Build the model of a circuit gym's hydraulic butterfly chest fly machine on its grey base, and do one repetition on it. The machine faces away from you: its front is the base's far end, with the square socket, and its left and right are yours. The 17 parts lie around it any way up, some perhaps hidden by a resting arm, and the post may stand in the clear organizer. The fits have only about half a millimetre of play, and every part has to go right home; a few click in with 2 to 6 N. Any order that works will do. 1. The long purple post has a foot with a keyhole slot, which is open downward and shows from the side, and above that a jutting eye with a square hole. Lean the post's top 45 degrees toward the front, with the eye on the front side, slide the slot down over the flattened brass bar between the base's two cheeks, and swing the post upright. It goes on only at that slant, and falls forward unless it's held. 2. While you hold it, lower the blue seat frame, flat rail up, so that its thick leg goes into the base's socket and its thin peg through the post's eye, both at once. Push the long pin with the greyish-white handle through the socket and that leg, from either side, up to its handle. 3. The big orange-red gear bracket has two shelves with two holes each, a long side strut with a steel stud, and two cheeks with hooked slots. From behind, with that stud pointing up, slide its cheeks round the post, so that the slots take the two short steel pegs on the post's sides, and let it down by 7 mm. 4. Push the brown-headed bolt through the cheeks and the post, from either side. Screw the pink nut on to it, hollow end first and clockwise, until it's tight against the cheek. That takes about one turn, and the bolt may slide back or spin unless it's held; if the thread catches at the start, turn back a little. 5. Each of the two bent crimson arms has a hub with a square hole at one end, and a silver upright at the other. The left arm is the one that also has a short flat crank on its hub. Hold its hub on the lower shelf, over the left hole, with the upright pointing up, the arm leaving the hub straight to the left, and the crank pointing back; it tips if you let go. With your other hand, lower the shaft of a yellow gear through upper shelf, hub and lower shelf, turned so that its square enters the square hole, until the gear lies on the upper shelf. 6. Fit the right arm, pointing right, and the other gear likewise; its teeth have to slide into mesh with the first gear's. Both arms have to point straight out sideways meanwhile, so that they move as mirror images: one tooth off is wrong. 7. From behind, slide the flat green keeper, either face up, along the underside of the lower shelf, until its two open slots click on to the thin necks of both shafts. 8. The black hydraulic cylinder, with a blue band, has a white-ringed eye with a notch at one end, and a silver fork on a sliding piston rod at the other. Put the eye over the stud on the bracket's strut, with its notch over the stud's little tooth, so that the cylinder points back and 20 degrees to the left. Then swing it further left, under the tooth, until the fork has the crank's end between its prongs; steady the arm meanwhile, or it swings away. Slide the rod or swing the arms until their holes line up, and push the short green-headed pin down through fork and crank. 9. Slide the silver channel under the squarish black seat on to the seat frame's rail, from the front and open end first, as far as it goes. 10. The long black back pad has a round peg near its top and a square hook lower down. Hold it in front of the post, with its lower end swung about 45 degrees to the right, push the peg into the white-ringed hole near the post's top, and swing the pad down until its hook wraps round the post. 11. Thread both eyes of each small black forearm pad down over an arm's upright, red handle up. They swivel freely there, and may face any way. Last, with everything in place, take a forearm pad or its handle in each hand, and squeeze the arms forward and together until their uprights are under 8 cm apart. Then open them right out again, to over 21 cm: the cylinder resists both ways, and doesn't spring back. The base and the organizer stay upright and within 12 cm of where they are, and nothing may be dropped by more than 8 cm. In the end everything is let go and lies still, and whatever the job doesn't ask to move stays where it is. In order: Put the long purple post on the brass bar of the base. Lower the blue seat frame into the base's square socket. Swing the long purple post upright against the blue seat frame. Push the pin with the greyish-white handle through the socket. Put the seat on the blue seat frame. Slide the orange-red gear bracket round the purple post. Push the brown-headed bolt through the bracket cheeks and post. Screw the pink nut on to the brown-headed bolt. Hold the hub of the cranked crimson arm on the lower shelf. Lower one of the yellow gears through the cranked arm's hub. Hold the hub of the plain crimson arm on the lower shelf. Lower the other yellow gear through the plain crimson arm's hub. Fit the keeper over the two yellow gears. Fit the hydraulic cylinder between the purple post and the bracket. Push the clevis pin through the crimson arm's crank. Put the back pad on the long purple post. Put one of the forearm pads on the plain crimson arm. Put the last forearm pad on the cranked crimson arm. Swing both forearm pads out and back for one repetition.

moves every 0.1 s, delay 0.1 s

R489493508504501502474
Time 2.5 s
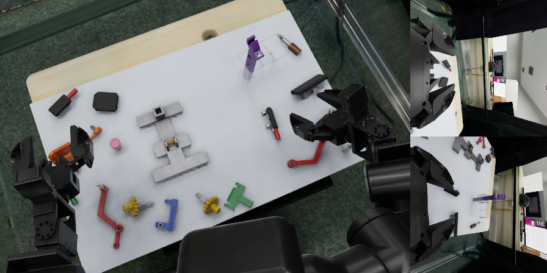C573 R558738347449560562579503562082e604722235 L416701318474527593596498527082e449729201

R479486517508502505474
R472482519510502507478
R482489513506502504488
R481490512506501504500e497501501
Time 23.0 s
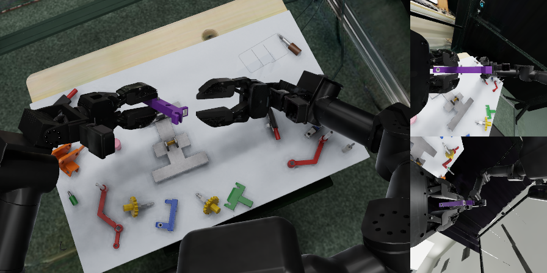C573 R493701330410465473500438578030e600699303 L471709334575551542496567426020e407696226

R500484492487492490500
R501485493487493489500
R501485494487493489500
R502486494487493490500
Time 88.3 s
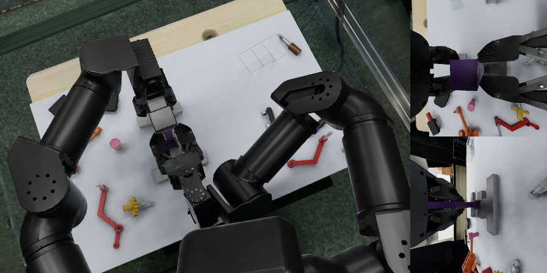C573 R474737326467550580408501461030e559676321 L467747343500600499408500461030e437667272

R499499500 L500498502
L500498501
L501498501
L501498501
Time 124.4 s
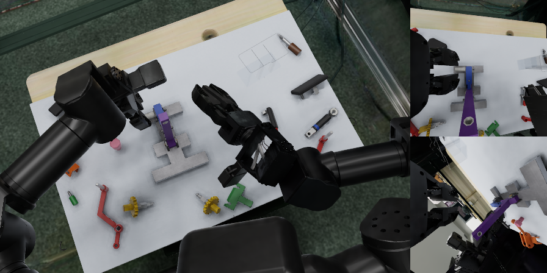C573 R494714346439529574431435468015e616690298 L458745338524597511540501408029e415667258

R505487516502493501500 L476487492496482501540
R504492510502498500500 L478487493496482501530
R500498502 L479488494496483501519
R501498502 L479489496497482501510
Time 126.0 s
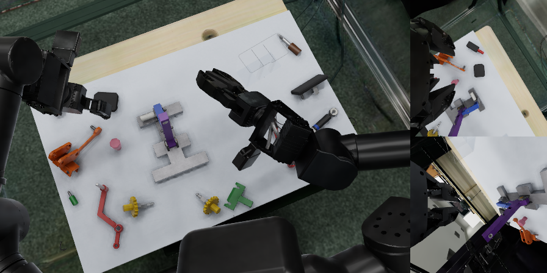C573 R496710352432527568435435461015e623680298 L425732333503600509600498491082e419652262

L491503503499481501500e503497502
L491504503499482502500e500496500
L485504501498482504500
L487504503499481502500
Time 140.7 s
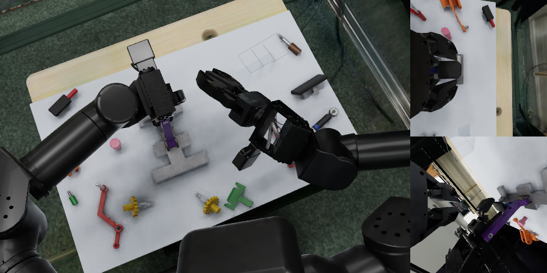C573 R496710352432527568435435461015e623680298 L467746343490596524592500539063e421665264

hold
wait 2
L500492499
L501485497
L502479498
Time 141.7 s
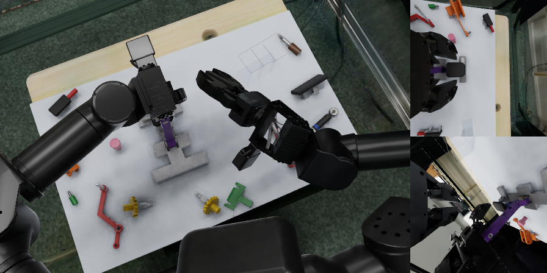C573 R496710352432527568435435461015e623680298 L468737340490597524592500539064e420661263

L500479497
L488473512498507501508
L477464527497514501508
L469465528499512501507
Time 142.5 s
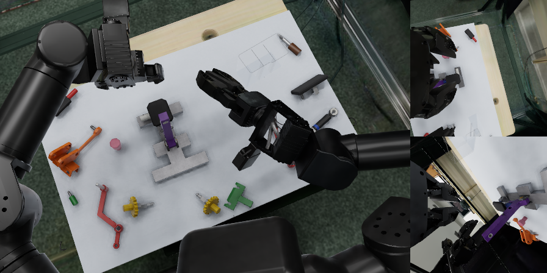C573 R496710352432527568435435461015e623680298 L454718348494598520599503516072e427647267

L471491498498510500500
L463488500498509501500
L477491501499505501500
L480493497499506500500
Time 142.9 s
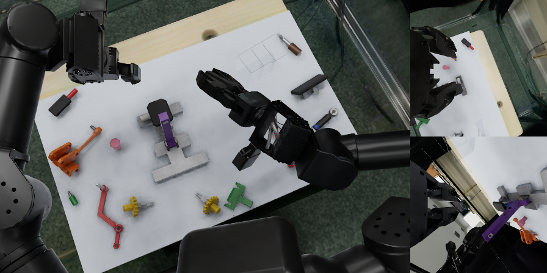C573 R496710352432527568435435461015e623680298 L442714347495598518600504504072e431644269

L472496492498509500500
L465494492499508501500
L474494495500506502500
L473498490499506502500
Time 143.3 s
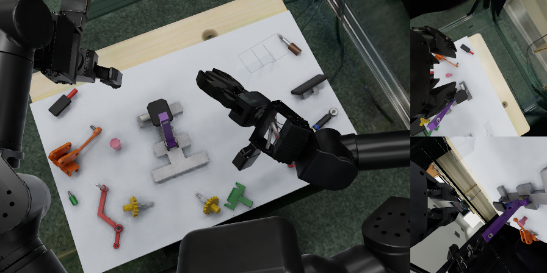C573 R496710352432527568435435461015e623680298 L432713345498599517600503493072e431640268

L472502485498509501500
L463503483498509502500e479485482
L475502489499506501500e489485488
L473504486498506503500
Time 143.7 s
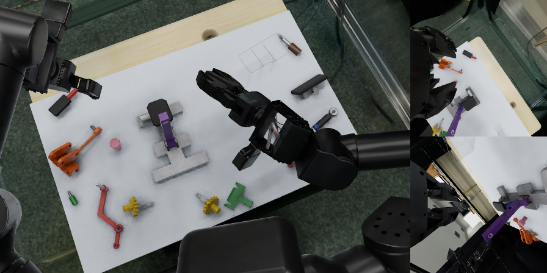C573 R496710352432527568435435461015e623680298 L422714340500599515598503481072e424636263

L473507481498508501500
L469510478498509501500
L478507485499506501500
L483510483499506501500
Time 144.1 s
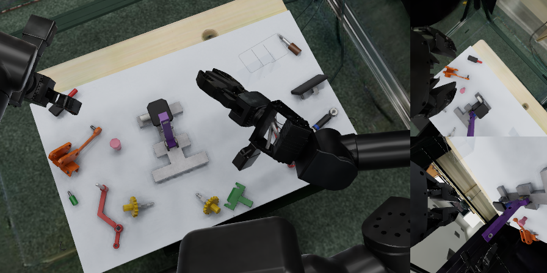C573 R496710352432527568435435461015e623680298 L412717332501599512595503470072e416633255

L483513478498509500500e484494480
L478517473498509500500e482495477
L484511482499506501500
L490514481498506500500
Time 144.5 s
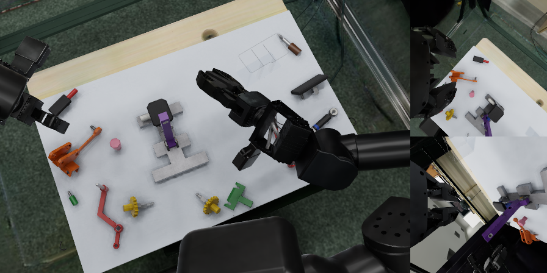C573 R496710352432527568435435461015e623680298 L405723324502599510591502459072e410632248

L494519478499509499500
L491522473498508500500
L494515480498505500500
L500513486499505500500
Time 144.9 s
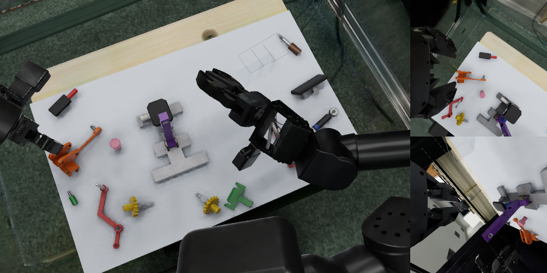C573 R496710352432527568435435461015e623680298 L402730315503600508586501450072e405634241

L502513487500505500500
L502513487499504500500
L501510490499503500500
L501509492
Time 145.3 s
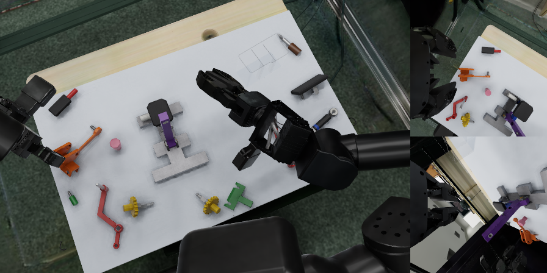C573 R496710352432527568435435461015e623680298 L403734311504600507583501445072e402635237

L500508493500502500500
L501506494
L500505494499502500500
L500505495
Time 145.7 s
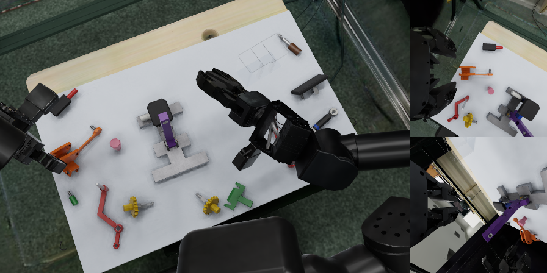C573 R496710352432527568435435461015e623680298 L404737308504600507581500442072e401636235

L501506494500501500500
L501505495500501499500e496506495
L500503497
hold
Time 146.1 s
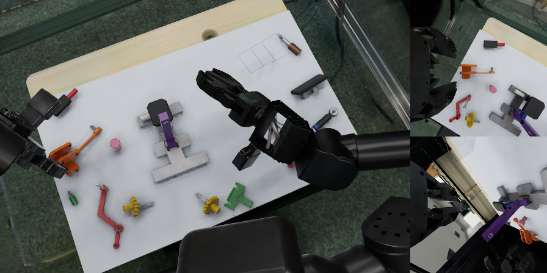C573 R496710352432527568435435461015e623680298 L404740306505600506580499441072e400637234

hold
hold
hold
L500508502500501500478
L500516503500501500478
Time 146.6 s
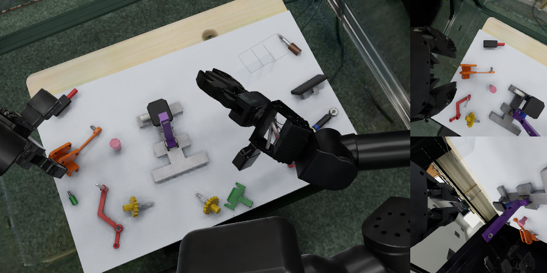C573 R496710352432527568435435461015e623680298 L404740306505600506580499440071e400638234

L501518502500501499482
L501514501500500499492
L500508500
L501507500
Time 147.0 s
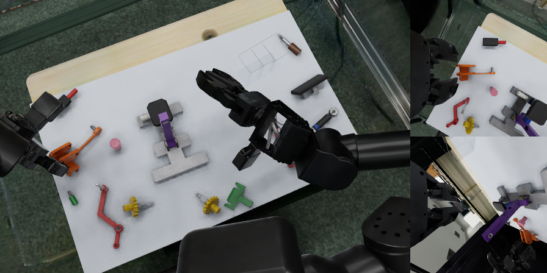C573 R496710352432527568435435461015e623680298 L404746307506600506580499440051e400641235

L501507502
L501507501
L501507501
L501507501
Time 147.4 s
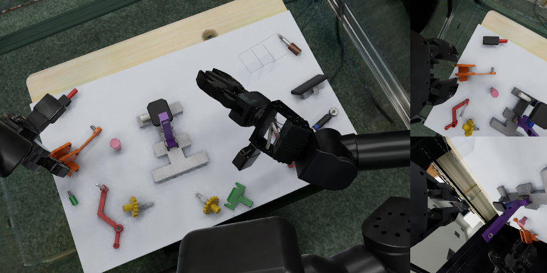C573 R496710352432527568435435461015e623680298 L404748307506600506580499440051e400642236

L502507501
L502504501
L501502501500501500460
L501500502500501500460
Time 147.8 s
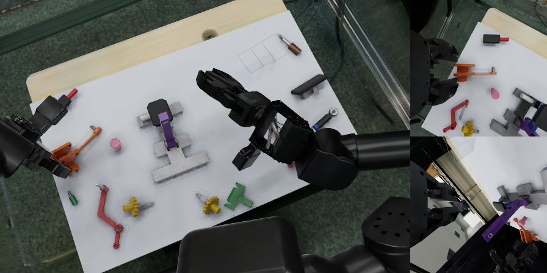C573 R496710352432527568435435461015e623680298 L404751307506600506580499440046e400643237

L501500501500500500460
L500500500500500500463
L500500500500500500463
L500500500500500500463
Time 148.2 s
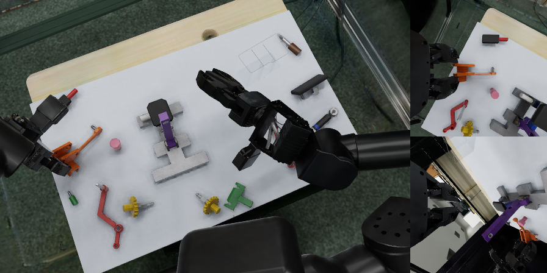C573 R496710352432527568435435461015e623680298 L404751308506600506580499440038e400643236

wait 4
L500483500
L500465500
L506465503506506497490
L512476503510511495490
L515484498511513494490
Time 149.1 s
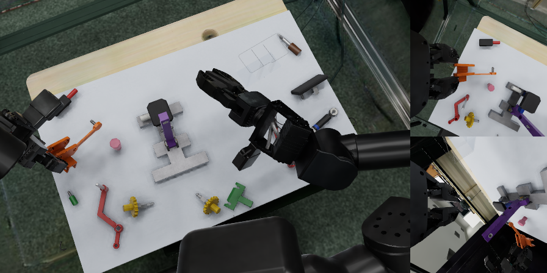C573 R496710352432527568435435461015e623680298 L406741308508599509577499437038e399639233

L518484499512513494490
L520485499512513494490
L521486499512513495490
L521488499513512496490
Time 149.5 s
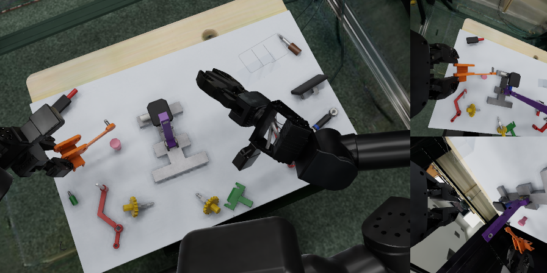C573 R496710352432527568435435461015e623680298 L413734308520595523564505423038e394640219

L523488499513512496490e493518469
L524490499513512496490e495519470
L526491499514512496490
L526492499515512497490
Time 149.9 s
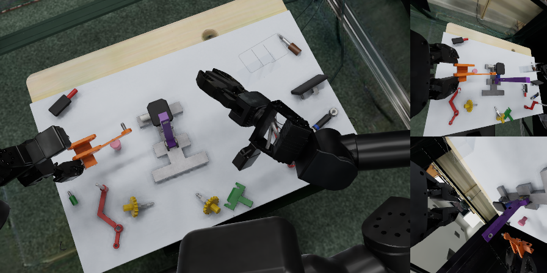C573 R496710352432527568435435461015e623680298 L423729308531587538548520415038e392646205

L526494498514511497490
L527496497514511498490
L528497498515511498490
L528498497515510498490
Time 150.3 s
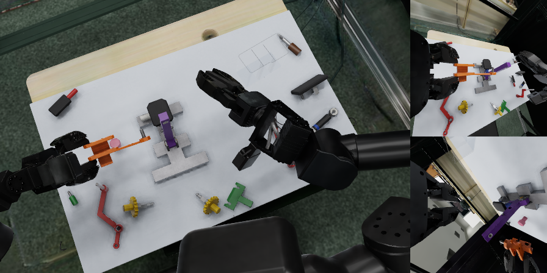C573 R496710352432527568435435461015e623680298 L434726309541576550534538414038e392652196

L527499497515509499490
L528500497515509499490
L528501496515509499490
L527503496515508500490
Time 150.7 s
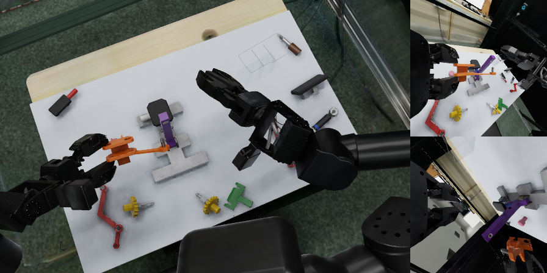C573 R496710352432527568435435461015e623680298 L445724309549562561523558422038e392656192

L527504496515508501490
L528504496516508501490
L527505496516507500490
L526507495516507501490
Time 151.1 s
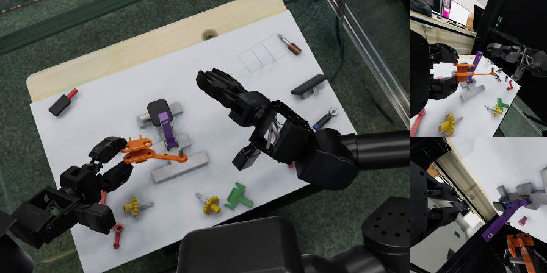C573 R496710352432527568435435461015e623680298 L456724309555547569514576437038e392658192

L525508496516506502490
L524508496516506502490
L523509496516505502490e500512515
L521511497516504502490e500514515
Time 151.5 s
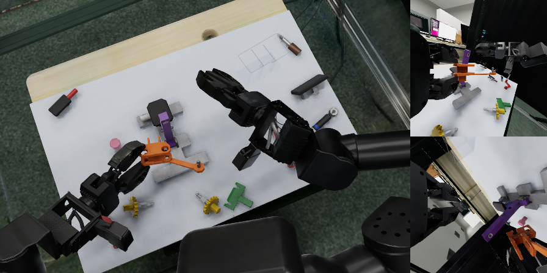C573 R496710352432527568435435461015e623680298 L466726309560530574507590458038e392660198

L520510498516503501490
L518510498516503502490
L515510497515502502490
L511509497509501501490
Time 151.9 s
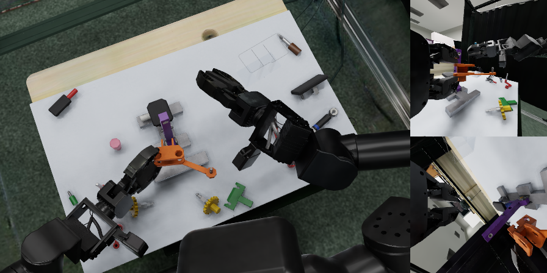C573 R496710352432527568435435461015e623680298 L473728309562512577503598482038e392665205

L504506501503501501490
L499502506
L497499508
L498497508
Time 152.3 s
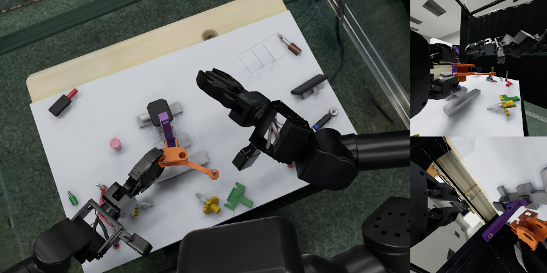C573 R496710352432527568435435461015e623680298 L474731310563510577501599487038e393667209

L498498508
L498498508
L499498506
L499497504
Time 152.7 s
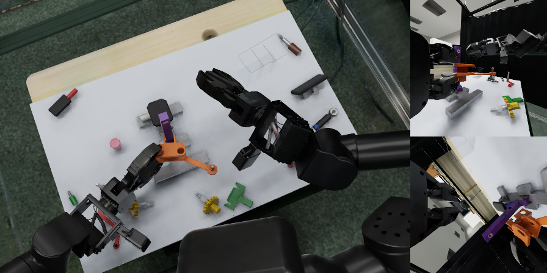C573 R496710352432527568435435461015e623680298 L473731312563510577501599487038e393667211

L500498502
L500498501
L501498501
L501498501
L501498501
L501498501
L501498501
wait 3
L499499502500499499490
L497498505
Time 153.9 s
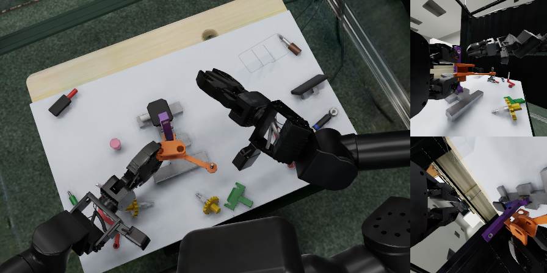C573 R496710352432527568435435461015e623680298 L473730313563509578501599487038e393667212

L497499506
L497500505
L500500504
L501500503
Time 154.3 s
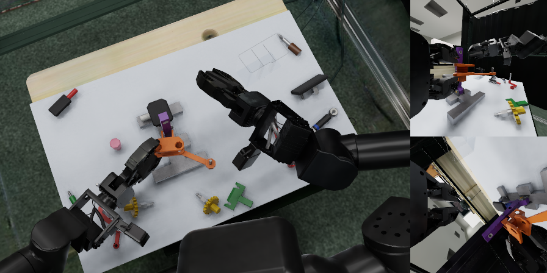C573 R496710352432527568435435461015e623680298 L472730315562508578502599487038e393667213

L502500502501499500490
L502501502500497500490
L505501499500492500490
L506501499500486500490
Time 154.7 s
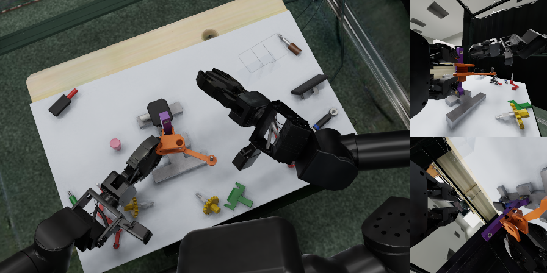C573 R496710352432527568435435461015e623680298 L472729317559508581502599489038e393668214

L507502497500485500490
L507502497501486500490
L504502498503492500490
L503503498505497501490
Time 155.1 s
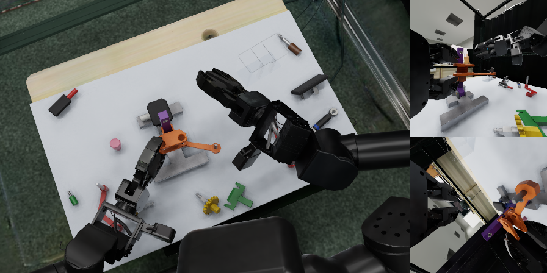C573 R496710352432527568435435461015e623680298 L473729317541506591503600492038e395674215

L499503500505499502490
L499503501504500502490
L499502501
L500502499
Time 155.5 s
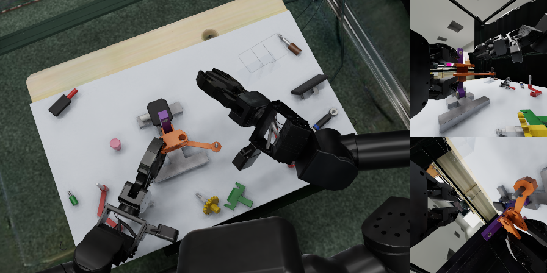C573 R496710352432527568435435461015e623680298 L473730317539501592502600498038e396677217

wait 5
L499501501
L499501503499500500490
L499501504498500500490
L499499505498501500490
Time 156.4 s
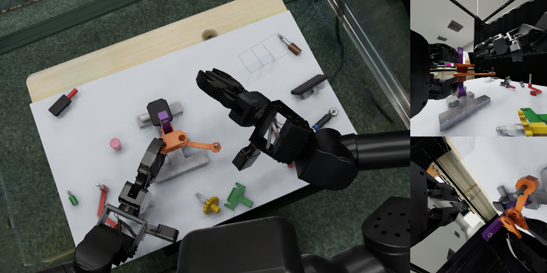C573 R496710352432527568435435461015e623680298 L473731317539502592501600497038e396677217

L499498503
L498498502
L499499501
hold
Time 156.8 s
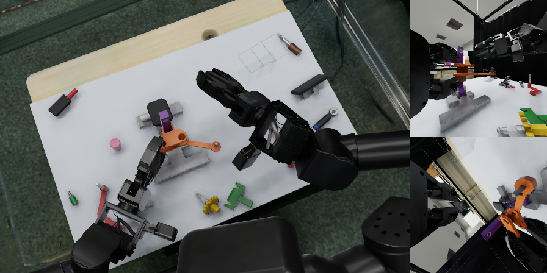C573 R496710352432527568435435461015e623680298 L473731318540503592501600496038e396676217

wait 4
L499499503
L499500504
L498500505
L498500505
L499500503
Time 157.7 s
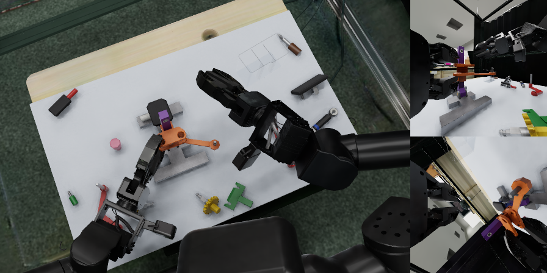C573 R496710352432527568435435461015e623680298 L472731319540503592501600496038e396676217

hold
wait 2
L500499501497499499490
L500499501495499498490
L500499501497500498490
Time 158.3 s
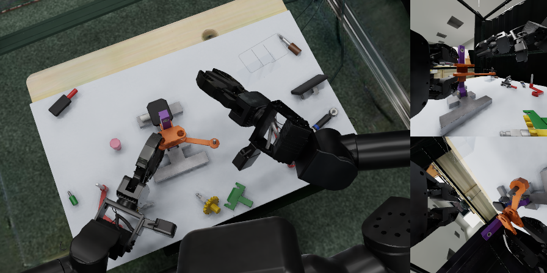C573 R496710352432527568435435461015e623680298 L472731320539506592502600493038e395676218

L500501501
L500503500501500501490
L500504499502500501490
L500505499502500501490
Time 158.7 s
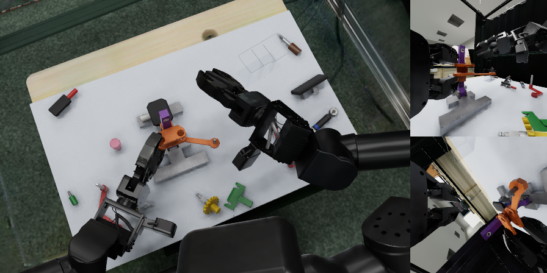C573 R496710352432527568435435461015e623680298 L472731320539506592503600493038e395675217

L500506498502500501490
L500505498
L500506498
L501504499
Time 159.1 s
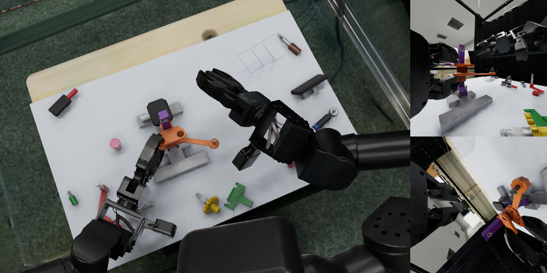C573 R496710352432527568435435461015e623680298 L472732320539503592502600495038e396677218

L501502499
L500502499
L500502499
L500502499
L500502499
L500502499
L500502499
L500502499
L500502499
L500502499
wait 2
L500501499500500500514
L500500500500500500511
L500500500500500500509
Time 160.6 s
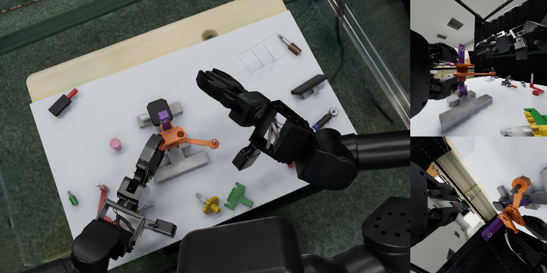C573 R496710352432527568435435461015e623680298 L472733320539504592502600495041e396677218

L500497500
L500496500
L500496501
L501496501
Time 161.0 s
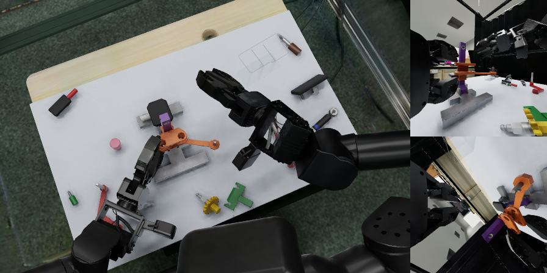C573 R496710352432527568435435461015e623680298 L472734319539504592502600495047e396677218

L501496501
L501496501
L501496501
L501496501
L501496501
L501497501
L501497501
L500497501
L500497501
L500498501
L500498501
L500498501
L500498501
L500498501
L500498501
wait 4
R513498494498498493509 L497499493
R526496488495495486509 L493498486
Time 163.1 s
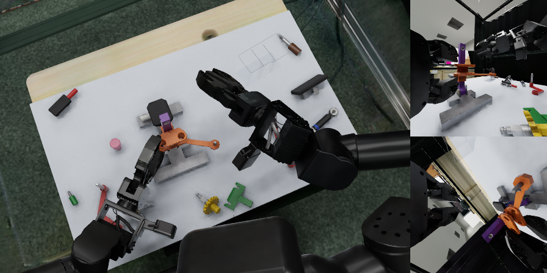C573 R497711351433530568433436461016e624678297 L472732319539503592502600496047e396677217

R531491495496494486507 L491501481
R531492502497494487500 L492502481
R522495505499497491500 L495502487
R521497510499497492500 L495502488
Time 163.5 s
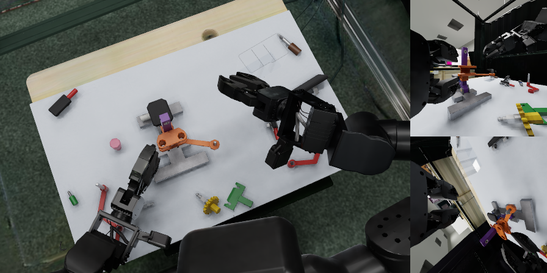C573 R510710350436548560424448460024e633662291 L469732313539503592502600496047e394675211

R526504513497495491500 L495501487
R530501521498496491500 L494502486
R529504521498497491500 L497501492
R529505523498496491500 L499502497
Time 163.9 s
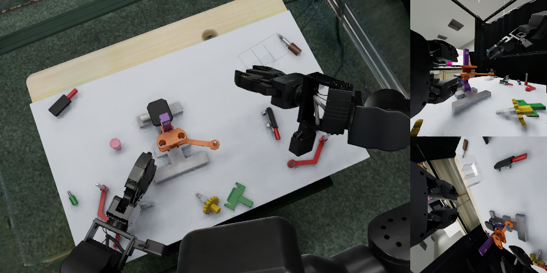C573 R520712354439558553421456457024e636656287 L467731309539503592502600496047e394674207

R529506524497496491500 L500501498
R528506527497497492500 L500502498
R526508527497496492500 L500502499
R526509526497496492500 L500502499
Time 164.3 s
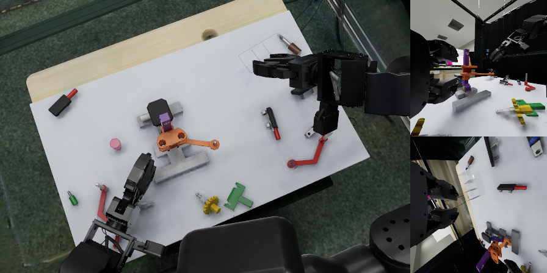C573 R531716363444569546419465453024e636655288 L467731308539503592502600496047e394673206

R525509527498497493500 L500502499
R525510527497497493500 L500502499
R524511526496496493500 L500502499
R523511527497496493500 L500502499
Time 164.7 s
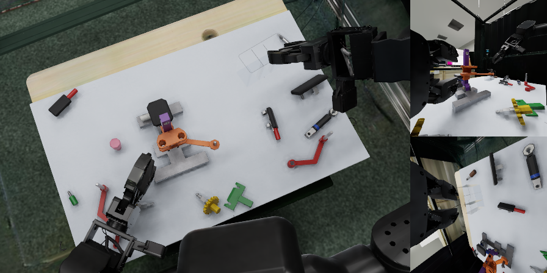C573 R540721371449576540418471450024e632658293 L467731308539503592502600496047e394673206

R522512527496496493500
R521513526496496493500
R519514526496496493500
R518517525495495493500
